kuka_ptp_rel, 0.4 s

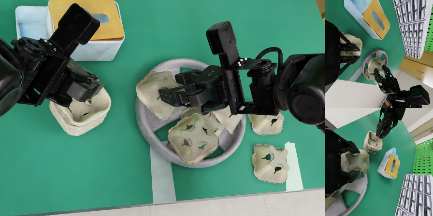R joints -50 -47 54 -98 -76 59 -1, 526 -126 162, 39 51 -77, 65 -74 -16, 59. L joints -49 39 -54 -95 64 55 -15, 520 43 173, 27 -69 -67, -79 -55 25, 15. Camera 149 203 887, 39 -35 -85, -13 -93 33

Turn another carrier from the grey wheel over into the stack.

R: PTP_REL {A1 15.38, A2 -1.06, A3 -14.66, A4 2.24, A5 -24.05, A6 -11.62, A7 -2.50}
R: GRIP(46.5)
L: PTP_REL {A1 10.23, A2 -3.37, A3 14.17, A4 6.86, A5 24.15, A6 -2.04, A7 7.79}
L: GRIP(13.9)
